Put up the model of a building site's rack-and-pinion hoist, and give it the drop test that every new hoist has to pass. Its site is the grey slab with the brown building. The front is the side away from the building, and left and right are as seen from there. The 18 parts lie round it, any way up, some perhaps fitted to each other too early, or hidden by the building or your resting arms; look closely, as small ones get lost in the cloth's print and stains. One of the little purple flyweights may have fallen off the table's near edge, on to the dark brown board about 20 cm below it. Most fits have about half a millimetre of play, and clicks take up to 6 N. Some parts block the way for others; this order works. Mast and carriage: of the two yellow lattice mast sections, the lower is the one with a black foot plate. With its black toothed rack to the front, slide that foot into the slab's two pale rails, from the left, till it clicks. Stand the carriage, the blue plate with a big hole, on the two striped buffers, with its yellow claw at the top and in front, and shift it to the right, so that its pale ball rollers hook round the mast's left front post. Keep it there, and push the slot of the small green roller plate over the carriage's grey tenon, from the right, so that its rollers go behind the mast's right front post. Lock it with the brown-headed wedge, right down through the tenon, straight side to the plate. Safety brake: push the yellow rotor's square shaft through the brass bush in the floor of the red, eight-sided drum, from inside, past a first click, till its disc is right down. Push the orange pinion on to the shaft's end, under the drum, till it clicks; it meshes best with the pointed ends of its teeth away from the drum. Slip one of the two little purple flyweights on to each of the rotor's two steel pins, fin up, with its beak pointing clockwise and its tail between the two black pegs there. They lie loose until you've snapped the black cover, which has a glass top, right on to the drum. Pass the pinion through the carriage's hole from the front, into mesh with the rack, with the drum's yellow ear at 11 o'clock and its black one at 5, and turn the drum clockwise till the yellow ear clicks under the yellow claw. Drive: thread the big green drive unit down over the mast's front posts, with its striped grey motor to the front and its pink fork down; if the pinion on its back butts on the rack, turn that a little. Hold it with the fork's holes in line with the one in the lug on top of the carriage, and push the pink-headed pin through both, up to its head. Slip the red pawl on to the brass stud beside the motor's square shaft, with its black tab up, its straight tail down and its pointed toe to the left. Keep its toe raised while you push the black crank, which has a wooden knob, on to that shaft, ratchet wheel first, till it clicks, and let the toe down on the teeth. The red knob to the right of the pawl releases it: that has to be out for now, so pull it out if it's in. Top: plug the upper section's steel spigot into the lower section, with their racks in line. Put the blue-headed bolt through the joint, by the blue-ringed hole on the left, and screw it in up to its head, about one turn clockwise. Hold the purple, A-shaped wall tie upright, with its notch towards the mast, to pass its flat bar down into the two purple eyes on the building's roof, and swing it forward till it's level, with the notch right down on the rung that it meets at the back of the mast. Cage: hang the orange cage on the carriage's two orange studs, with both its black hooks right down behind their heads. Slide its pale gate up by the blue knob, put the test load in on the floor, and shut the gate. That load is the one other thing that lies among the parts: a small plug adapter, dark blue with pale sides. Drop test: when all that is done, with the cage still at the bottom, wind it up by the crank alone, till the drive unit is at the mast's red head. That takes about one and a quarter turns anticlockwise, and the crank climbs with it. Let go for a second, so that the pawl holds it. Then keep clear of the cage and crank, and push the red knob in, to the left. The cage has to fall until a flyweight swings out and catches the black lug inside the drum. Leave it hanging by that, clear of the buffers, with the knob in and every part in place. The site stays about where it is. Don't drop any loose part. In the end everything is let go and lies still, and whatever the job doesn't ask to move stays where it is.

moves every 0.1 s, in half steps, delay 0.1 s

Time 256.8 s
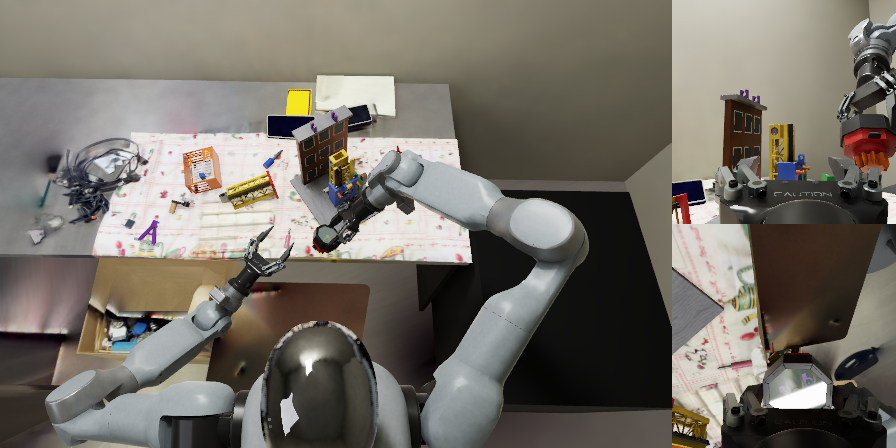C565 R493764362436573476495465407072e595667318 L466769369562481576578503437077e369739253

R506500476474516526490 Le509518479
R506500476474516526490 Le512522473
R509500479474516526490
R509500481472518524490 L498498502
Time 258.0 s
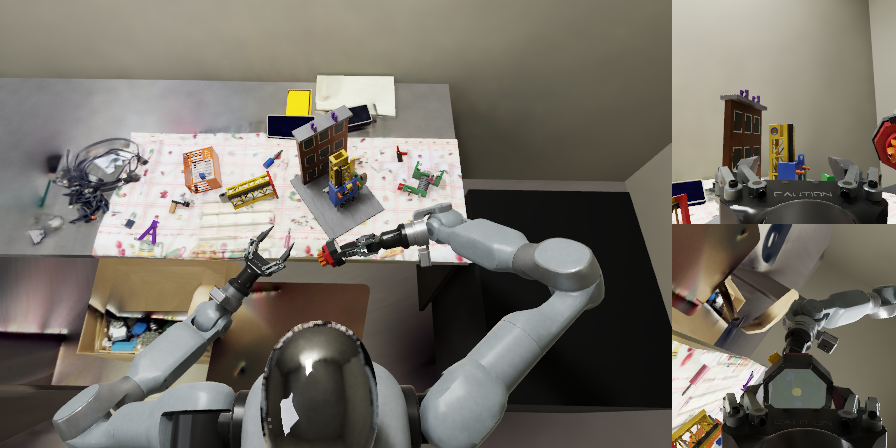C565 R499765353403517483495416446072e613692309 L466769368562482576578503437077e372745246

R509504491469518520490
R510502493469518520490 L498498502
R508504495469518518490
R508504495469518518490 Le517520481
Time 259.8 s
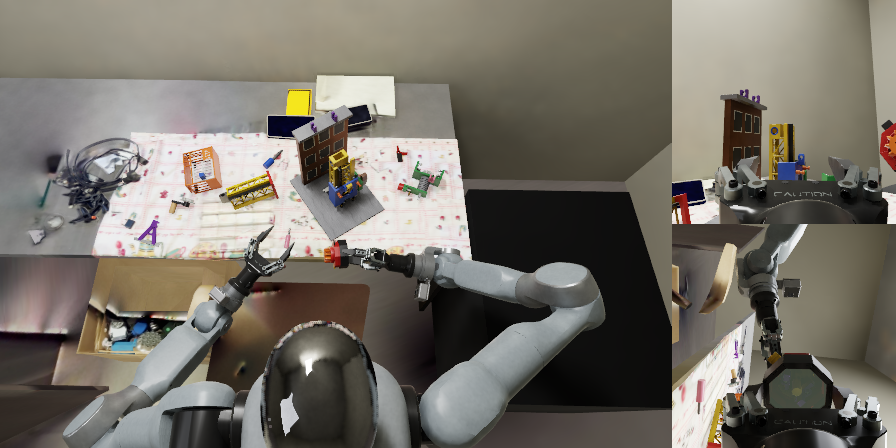C565 R503767353402487514512401491072e618705302 L466769369562481576578503437077e376750241

R508514501465516514490
R508514503467516514490
R508514505467516512490
R508516505467514512490 Le517516483
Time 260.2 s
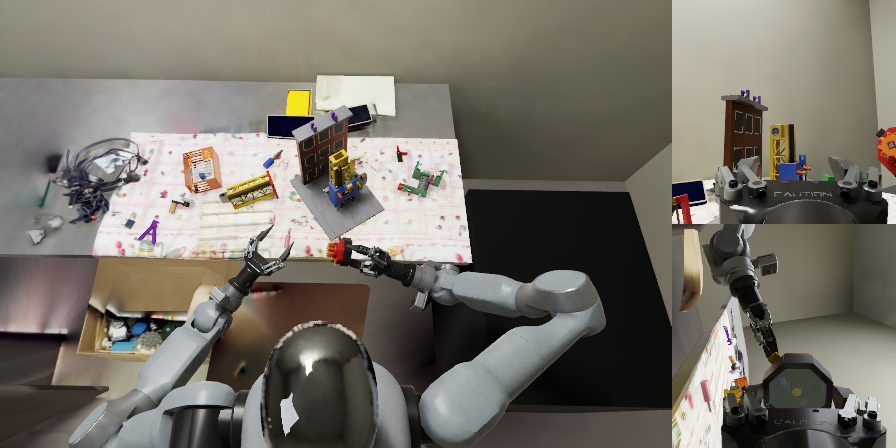C565 R505769355407482531523404513072e619708300 L466769369562481576578503437077e379753238

R509514507467514514490 Le521520481
R509516509465514514490
R507516510465514512490
R507516514465514512490
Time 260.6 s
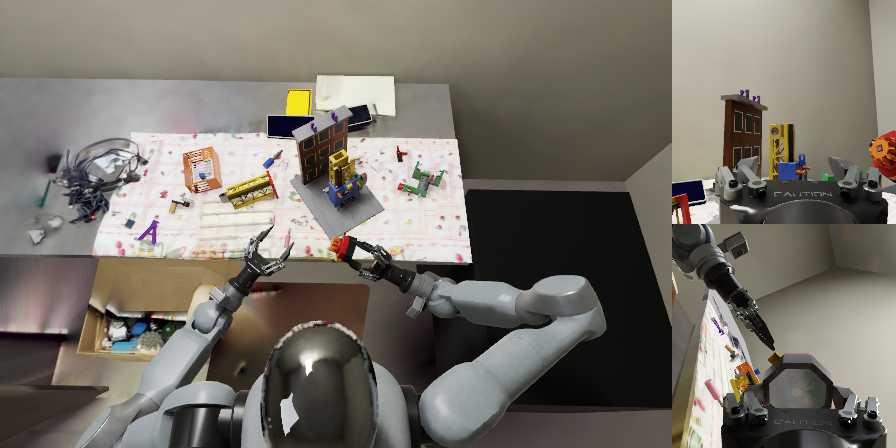C565 R508771359413482546535412532072e620710298 L466769369562481576578503437077e381755236

R507514514467512514490 Le515514487
R507516516467512514490 Le519516483
R507518518465512514490
R505516518465510514490e505504492
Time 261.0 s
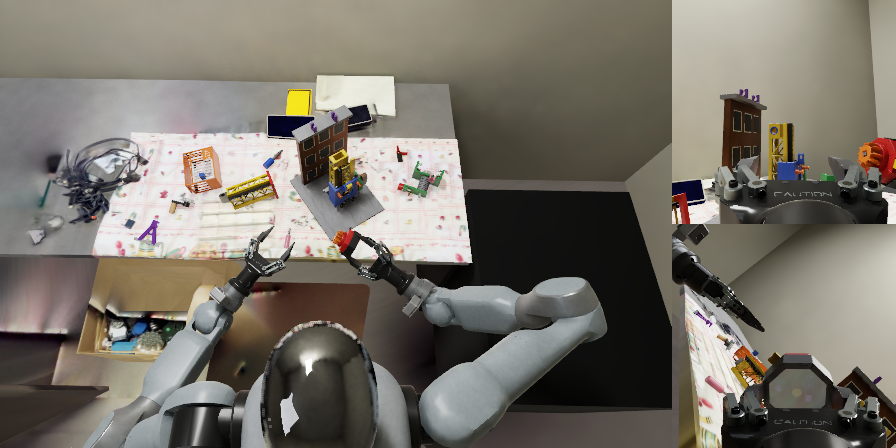C565 R510774363420486559548427548072e620710298 L466769369562481576578503437077e383757234

R505516520467510514490e505504490
R508512526467512514490 Le513510489
R506512526467510516490 Le517514487
R506510530469510516490
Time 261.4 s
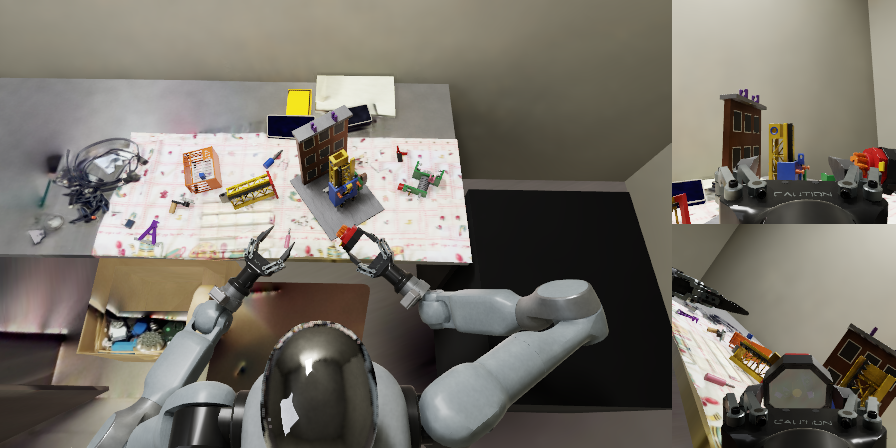C565 R512777369427494568560447560072e621710297 L466769369562481576578503437077e385758234

R504514532467510516490
R502512532467508516490
R502512534469508516490e504504494
R503512538469508518490e505510490 Le513510489
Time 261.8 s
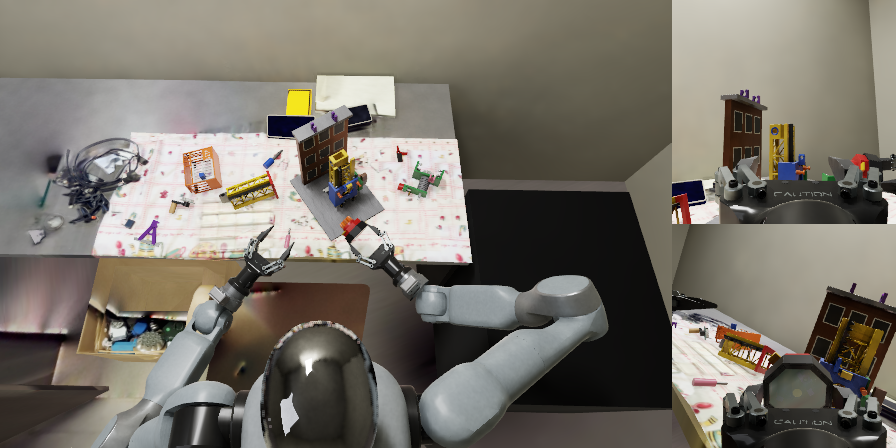C565 R514781376433504575571471564072e620709298 L466769369562481576578503437077e386759233

R507514542469510520490 Le515512489
R509516546471510518490
R505514548471508518490
R503508550473506518490e500516494
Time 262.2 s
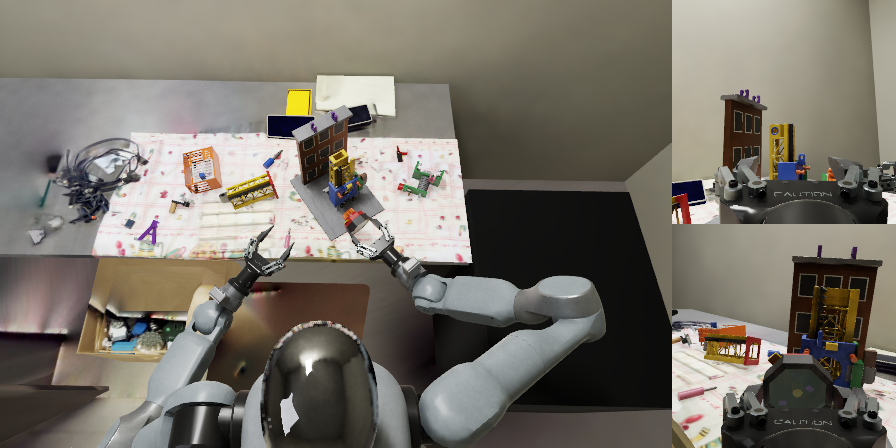C565 R516785384438513578578497562072e620710298 L466769369562481576578503437077e388760232

R505508544479506515490e503524490
R508510536483508515490 Le511508491
R506512528485504511490 Le513510491
R499506522488502507490
